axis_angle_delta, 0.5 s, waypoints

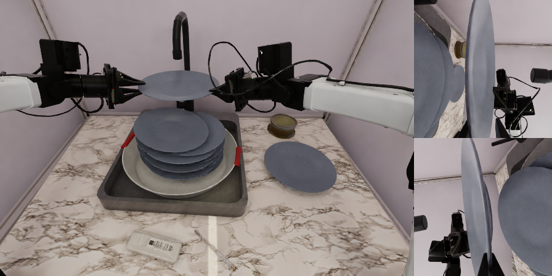R 462 -20 287, 47 83 -30, -18 -24 -95, 3. L 456 185 298, 46 -86 -23, 11 -20 97, 23. Camera -79 1 563, 77 -1 -64, 0 -100 2

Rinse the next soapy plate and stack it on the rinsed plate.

right position: -0.9 -2.5 0.4; rotation: -0.02 -0.79 -0.62 2.8; gripper: 0.0
left position: -1.3 4.9 -0.6; rotation: 0.73 0.38 0.57 8.4; gripper: 2.4
